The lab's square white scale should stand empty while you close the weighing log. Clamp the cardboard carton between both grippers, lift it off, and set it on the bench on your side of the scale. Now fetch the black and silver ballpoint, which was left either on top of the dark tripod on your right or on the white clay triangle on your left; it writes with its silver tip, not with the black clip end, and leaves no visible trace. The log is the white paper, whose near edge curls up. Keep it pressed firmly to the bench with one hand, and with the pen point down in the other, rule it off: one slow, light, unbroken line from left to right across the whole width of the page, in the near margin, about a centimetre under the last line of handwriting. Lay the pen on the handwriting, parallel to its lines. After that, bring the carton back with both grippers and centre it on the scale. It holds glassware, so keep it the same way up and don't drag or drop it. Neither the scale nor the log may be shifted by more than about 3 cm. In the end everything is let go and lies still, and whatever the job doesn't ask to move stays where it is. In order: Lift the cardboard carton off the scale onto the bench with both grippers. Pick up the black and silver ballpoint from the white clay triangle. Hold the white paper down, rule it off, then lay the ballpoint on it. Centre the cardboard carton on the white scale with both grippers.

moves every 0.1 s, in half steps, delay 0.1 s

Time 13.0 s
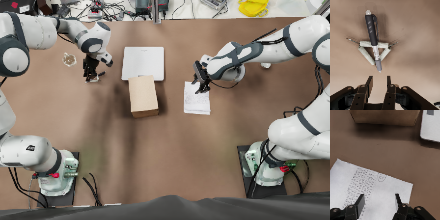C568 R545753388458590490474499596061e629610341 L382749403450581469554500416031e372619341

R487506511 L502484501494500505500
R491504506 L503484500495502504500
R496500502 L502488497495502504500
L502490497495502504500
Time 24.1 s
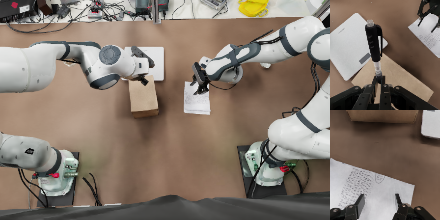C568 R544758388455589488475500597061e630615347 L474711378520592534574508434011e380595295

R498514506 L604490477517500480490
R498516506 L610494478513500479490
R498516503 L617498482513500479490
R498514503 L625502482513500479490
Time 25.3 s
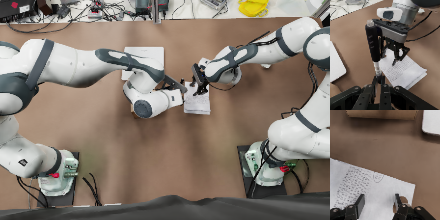C568 R544761389456589489475499597061e629616349 L520722364542571556579502438011e399609317

R500516503 L573632511508500489490
R500516503 L558628515507500490490
R500518503 L541606518506500492490
R500518503 L534586518505502494490
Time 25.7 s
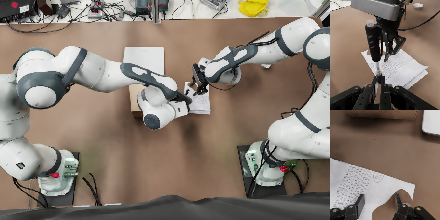C568 R544761389456589489475499597061e629616349 L528743363544568558579501439011e410623326

R499518502 L528554516505502494490
R499518502 L524530515505502494490
R500518500 L521508513506502495490
R500518500 L520496510506502495490
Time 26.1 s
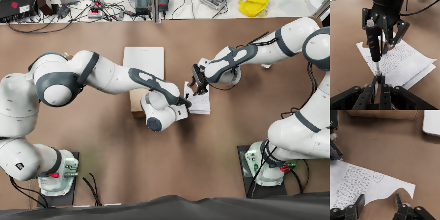C568 R544762389456589490474498597061e629616349 L529754364544569557579500439011e415631330

R500518500 L520490507506502495490
R500518500 L518488506506502495490
R500518500 L516490505506502495490
R500518500 L514490505506502495490
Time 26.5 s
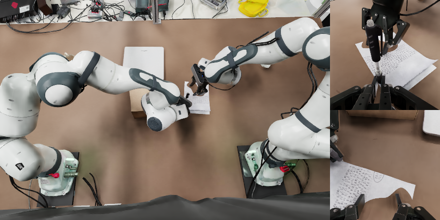C568 R543762389456589490474498597061e629616349 L530754365545568558579500439011e415631330

R500518500 L512494504505502496490
R500518500 L508496503
R500518500 L503500502
R500518500
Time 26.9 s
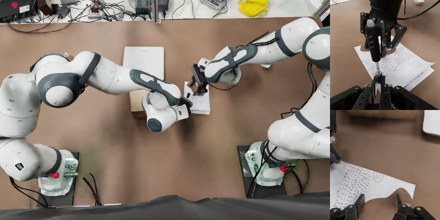C568 R543762389456589490474498597061e629616349 L532753365546566559579500438011e415631330

R500518500
R500518500
R500518500
R500518500
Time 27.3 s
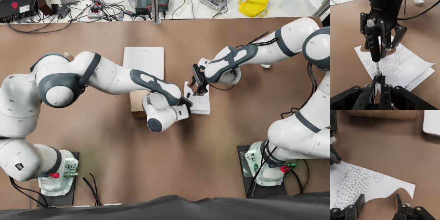C568 R543762389456589490474498597061e629616349 L532753365546566559579500438011e416632330

R500518500
R500518500
R500518500 L503502500
R500518500 L503504500
R500518500 L504510501
R500518500 L507516500
R500518500 L507518500
R500518500 L506518499
R500518500 L506516499
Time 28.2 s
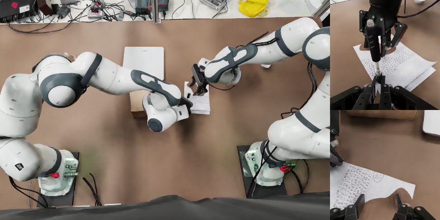C568 R543762389456589490474498597061e629616349 L532755365546566559578500438011e416633330

R500518500 L504514498
R500518500 L504510498
R500518500 L501514498
R500518500 L500512497
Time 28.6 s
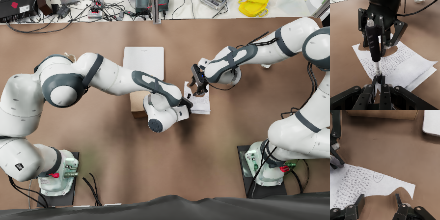C568 R543762389456589490474498597061e629617349 L533756366547566559578500438011e417634331

R500518500 L500512497
R500518500 L500512497
R500518500 L500512497
R500518500 L500512497
R500518500 L500512497
R500518500 L500512497
R500518500 L500512497
R500518500 L498512496
R500518500 L498512496
R500518500 L498512496
R500518500 L498512496
R500518500 L498512496
R500518500 L498496496
R500518500 L498480496
R500518500 L498480496
R500518500 L496482495
R500518500 L496482495
R500518500 L496482495
R500518500 L496482495
R500518500 L496482495
R500518500 L496492495
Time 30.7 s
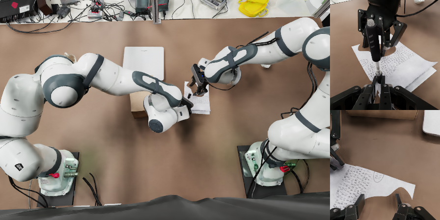C568 R543762389456589490474498597061e628617349 L533756366547565559579500438011e417635331

R500518500 L495502496
R500518500 L494504498
R500518500 L493504500
R500518500 L493504500
R500518500 L493504500
R500518500 L493504500
R500518500 L493504500
R500518500 L493504500
R500518500 L493502500
R500518500 L494502501
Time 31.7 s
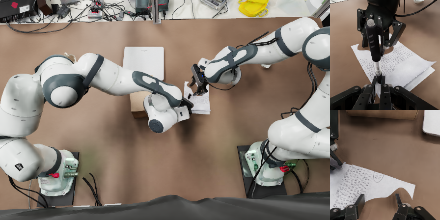C568 R543762389456589490474498597061e628617349 L533756365547566559579500438011e417635331

R500518500 L494502501
R500518500 L496500499
R500518500 L496500499
R500518500 L496500499
R500518500 L496500499
R500518500
R500518500
R500518500
R500518500
R500518500
R500518500
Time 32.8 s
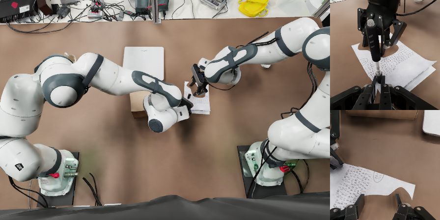C568 R543762389456589490474498597061e628617349 L533756365547566559578500438011e417634331

R500518500
R500518500
R500518500
R500518500
R500518500 L501496498
R500518500 L501490498
R500518500 L498490499
R500518500 L496490499
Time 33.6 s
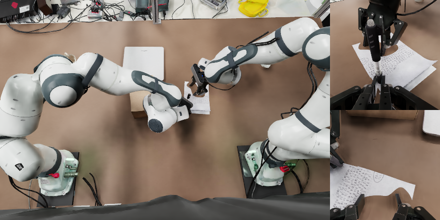C568 R543762389456589490474498597061e628617349 L532756365546566559579500438011e417634331

R500518500 L496490502
R500518500 L496490502
R500518500 L500496503
R500518500 L503500502
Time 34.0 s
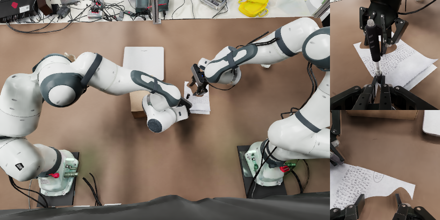C568 R543762389456589490474498597061e628617349 L531756365546567559579500438011e416633331

R500518500 L505500504
R500518500 L506500502
R500518500 L506500502
R500518500 L506500502
R500518500 L506500502
R500518500 L506500502
R500518500 L506500502
R500518500 L506500502
R500518500 L506500502
R500518500 L506500502
R500518500 L506500502
R500518500 L506500502
R500518500 L506500502
R500518500 L505500504
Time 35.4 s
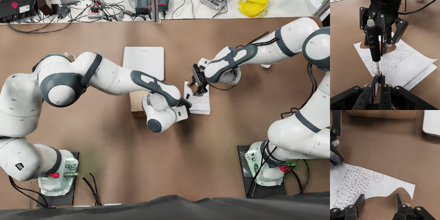C568 R543762389456589490474498597061e628617349 L531756365546567559578500438011e416633331

R500518500 L503500502
R500518500 L503500502
R500518500 L506500502
R500518500 L509500501
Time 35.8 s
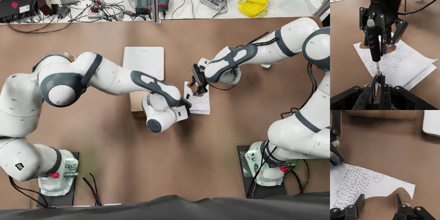C568 R543762389456589490474498597061e628617349 L531756365546566559578500438011e416633331

R500518500 L516500502
R500518500 L522500501
R500518500 L529500501
R500518500 L533500499
R500518500 L536502499
R500518500 L536502499
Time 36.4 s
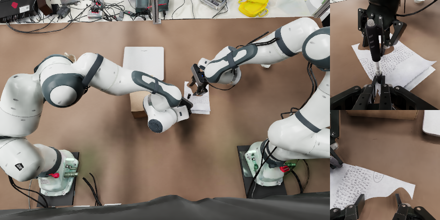C568 R543762389456589490474498597061e628617349 L533756365547566559579499438011e417635331

R501518498 L534502498
R501518498 L533502499
R500518500 L533502499
R501518498 L531502498
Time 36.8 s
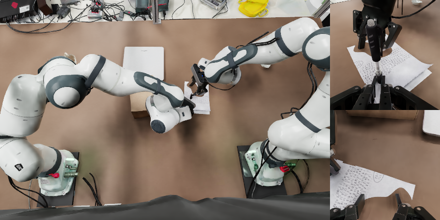C568 R543762389456589490474498597061e628617349 L537756365548565559578499438011e418637331

R501518498 L531502498
R501518498 L531502498
R501518498 L532502496
R501518498 L532502496
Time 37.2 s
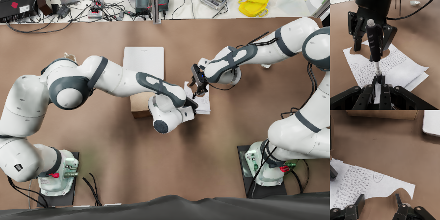C568 R543762389456589490474498597061e628617349 L540756365548565559578499438011e420639331

R501518498 L531502495
R501518498 L530502497
R501518498 L530502497
R501518498 L531502498
